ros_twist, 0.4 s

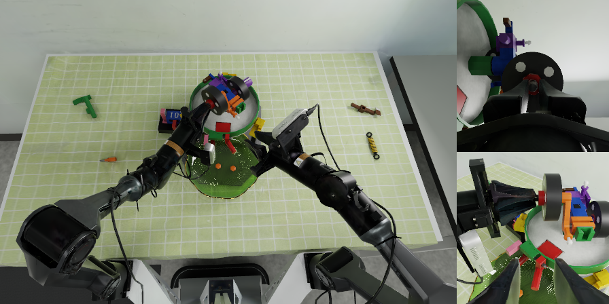R 284 -90 291, 67 59 -45, 66 -75 1, 26. L 404 28 240, 84 -55 -1, 2 0 100, 12. Camera -3 1 868, 41 -4 -91, -4 -100 3

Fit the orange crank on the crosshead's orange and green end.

right_twist: {linear: {x: 0.000, y: 0.000, z: 0.000}, angular: {x: 0.00, y: 0.00, z: 0.00}}
right_gripper: {position: 0.027}
left_twist: {linear: {x: 0.007, y: -0.009, z: 0.001}, angular: {x: 0.00, y: 0.00, z: 0.00}}
left_gripper: {position: 0.000}
